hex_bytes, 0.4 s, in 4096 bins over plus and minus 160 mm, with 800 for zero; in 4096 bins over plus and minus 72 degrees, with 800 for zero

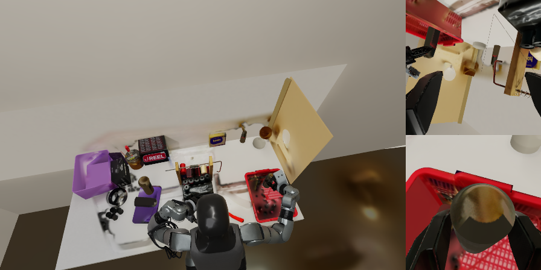R 348 1099 455, -36 58 73, 90 2 43, 45. L -15 1038 327, 61 57 55, -76 22 61, 81. Camera 1238, -2 83 56, 100 2 0

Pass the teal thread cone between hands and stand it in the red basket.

7FB7FF801800800800FFF8DCEF06D44A47BE56E000
